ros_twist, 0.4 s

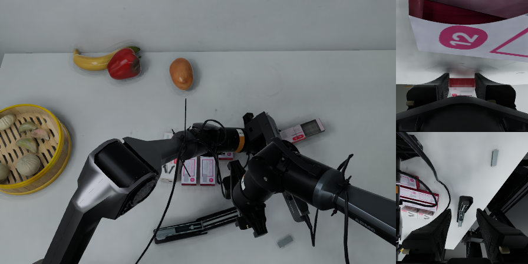R 172 -48 111, -7 20 -98, -94 -34 0, 52. L 365 -161 17, 24 -81 -54, 96 29 -1, 36. Camera 3 2 830, 43 4 -90, 3 -100 -3

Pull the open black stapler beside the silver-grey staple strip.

right_twist: {linear: {x: -0.008, y: 0.000, z: -0.088}, angular: {x: 0.09, y: 0.03, z: -0.18}}
right_gripper: {position: 0.048}
left_twist: {linear: {x: 0.000, y: 0.000, z: 0.000}, angular: {x: 0.00, y: 0.00, z: 0.00}}
left_gripper: {position: 0.035}
